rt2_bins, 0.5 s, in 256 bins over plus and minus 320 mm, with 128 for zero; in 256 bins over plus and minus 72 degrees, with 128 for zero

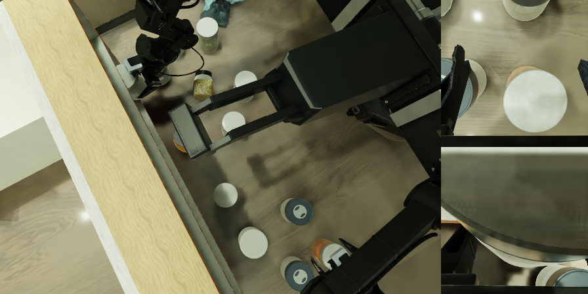R 465 -334 180, 81 1 -58, 4 -100 4, 82. L 168 409 163, 5 -57 -82, -99 -14 3, 100. Camera 382 118 1055, -8 -16 -98, -89 46 0

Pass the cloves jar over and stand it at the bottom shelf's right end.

0 146 125 120 132 122 113 107 118 147 122 129 125 133 1
